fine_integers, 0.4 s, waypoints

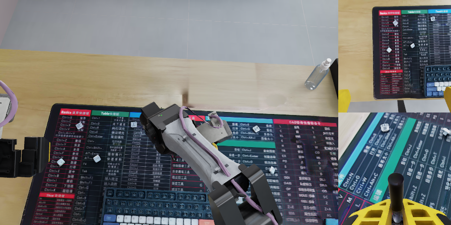R 401 -104 77, 29 -66 -69, -92 -40 0, 9. L 271 291 313, 47 -2 -88, 0 -100 2, 94. Camera 75 0 852, 47 2 -88, 6 -100 1
40090,-10418,7711,21350,-14013,9106,946,27058,29050,31340,30265,114,7609,9440

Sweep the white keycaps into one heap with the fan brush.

40727,-11475,12868,22228,-14266,7959,0,27049,29045,31343,30264,113,7606,9440
